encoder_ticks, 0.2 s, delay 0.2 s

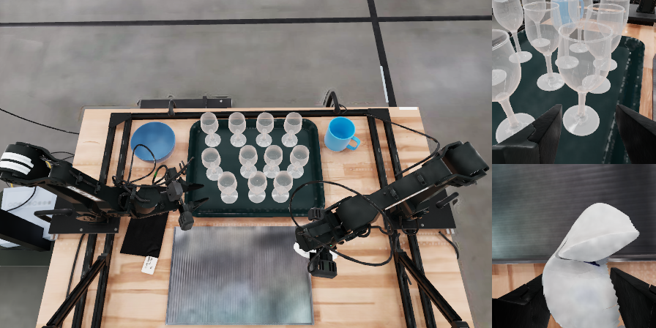R joints 23 90 60 -44 -4 28, -131 -167 105, -15 22 -96, 98 -7 -17, 38. L joints -7 77 8 47 -27 -11, 39 142 112, 35 -87 -35, -93 -37 0, 39. Camera -302 4 1047, 42 1 -91, -1 -100 -1
2310,3067,2725,1543,2006,2363,38,1973,2926,2144,2583,1743,1927,39

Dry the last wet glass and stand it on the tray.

2360,3041,2636,1430,2041,2413,35,1973,2926,2144,2583,1743,1927,40
